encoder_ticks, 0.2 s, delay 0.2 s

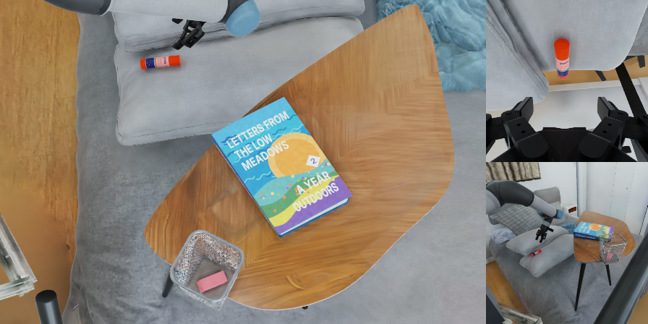R joints -159 -18 52 -84 -78 20, 538 404 302, -67 -3 -74, -4 -100 7, 79. Camera 622 -634 1600, 4 45 -89, 100 -8 0
237,1839,2644,1097,1163,2274,79

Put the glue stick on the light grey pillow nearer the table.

235,1836,2647,1096,1163,2273,85
